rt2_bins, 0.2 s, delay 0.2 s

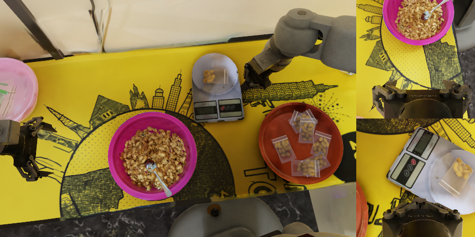R 473 -168 22, 1 24 -97, 96 25 7, 0. L 430 392 162, -4 -25 -97, -95 30 -3, 102. Camera 209 134 868, 27 -9 -96, -33 -94 -1

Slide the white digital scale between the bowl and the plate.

0 129 124 140 128 128 129 255 128 128 128 128 128 128 0
